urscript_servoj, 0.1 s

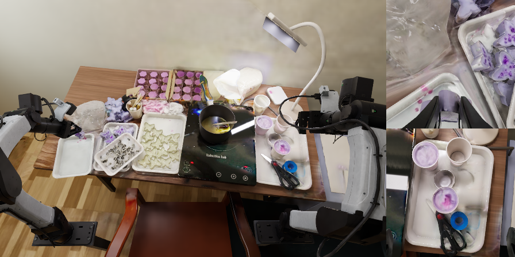R joints -13 77 98 -83 -6 -11, 278 -445 301, 47 -1 -88, -2 -100 0, 98. L joints 15 97 69 -43 30 33, 378 410 110, 41 -41 -82, -45 -87 21, 18. Camera -119 -38 916, 53 -3 -85, -1 -100 3
servoj([-0.2258, 1.3489, 1.7166, -1.4536, -0.1029, -0.1844]) # right
rq_move(0) # right
servoj([0.2568, 1.6888, 1.2084, -0.7513, 0.5202, 0.5791]) # left
rq_move(207) # left

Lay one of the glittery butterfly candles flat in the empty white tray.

servoj([0.2050, 1.7728, 1.3830, -1.0271, 0.2113, 0.6257]) # left
rq_move(223) # left
